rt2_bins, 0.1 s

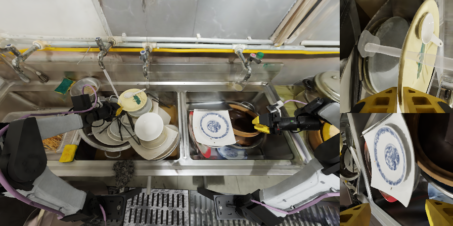R 328 -412 78, 23 75 -62, -11 -61 -78, 56. L 446 272 30, 61 -55 -57, 43 -38 82, 5. Camera 106 0 618, 47 0 -88, 0 -100 0

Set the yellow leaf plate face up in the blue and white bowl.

0 128 128 128 128 128 128 102 128 128 127 127 129 128 255
